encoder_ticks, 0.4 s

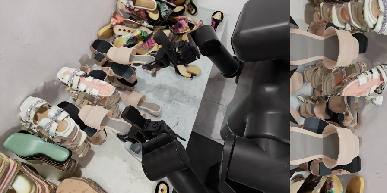R joints 6 -8 6 -143 -26 81 -23, 437 -163 242, 80 7 -60, 13 -99 5, 55. L joints 17 19 -3 -147 60 69 55, 370 184 226, 76 1 -65, 1 -100 -1, 55. Camera 178 386 929, 22 -46 -86, -89 -45 0
2115,1954,2119,418,1749,2970,1788,55,2242,2262,2011,376,2730,2830,2676,55

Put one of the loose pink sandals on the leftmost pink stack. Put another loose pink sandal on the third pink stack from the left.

1957,2039,2135,545,1671,3050,1632,14,2091,2269,1982,516,2783,2824,2699,14
